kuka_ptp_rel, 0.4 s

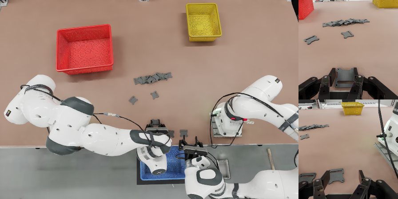R joints 37 -74 112 -132 35 100 116, -159 -272 53, 82 -11 -57, -13 -99 1, 67. L joints -123 52 10 -93 42 110 -142, -54 -63 14, 81 2 -59, 1 -100 -2, 44. Camera -249 -21 1128, 30 0 -95, -1 -100 0

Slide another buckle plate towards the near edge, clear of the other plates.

R: GRIP(66.5)
L: PTP_REL {A1 0.04, A2 -0.09, A3 -0.03, A4 -0.17, A5 0.02, A6 0.17, A7 -0.04}
L: GRIP(64.1)
